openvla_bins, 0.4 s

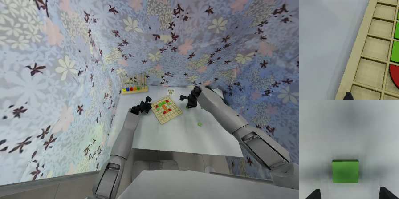R 354 50 898, 1 53 85, 25 -82 51, 49. L 9 46 922, 58 -22 78, 71 60 -37, 0. Base. Camera 824, 0 -53 -85

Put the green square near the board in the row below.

127 131 135 129 128 129 139 128 128 128 128 128 128 0 128 128 128
